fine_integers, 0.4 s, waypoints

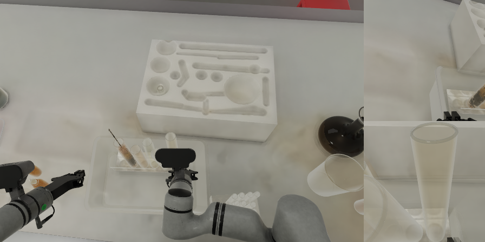R 362 54 52, 48 3 -88, 6 -100 0, 3. L 295 343 156, 61 -14 -78, 7 -97 22, 5. Camera 149 17 860, 44 7 -90, 11 -99 -2
36176,5391,5159,-30294,-983,-7674,289,29484,34316,15623,27910,2036,9337,509

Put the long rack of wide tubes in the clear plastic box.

36150,5475,2788,-30273,-1097,-7634,0,29486,34313,15626,27915,2050,9334,451
